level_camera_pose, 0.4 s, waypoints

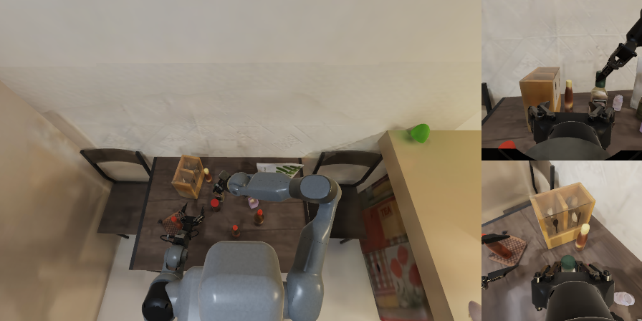R -158 1171 479, -45 84 30, 55 0 84, 29. L -269 1191 385, 13 29 95, 99 1 -14, 89. Camera 1394, -2 88 48, 100 2 0
R461793370455584530555500584029 L433798346513529595599501486089

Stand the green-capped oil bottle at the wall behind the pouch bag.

R482781374464584540574500567000
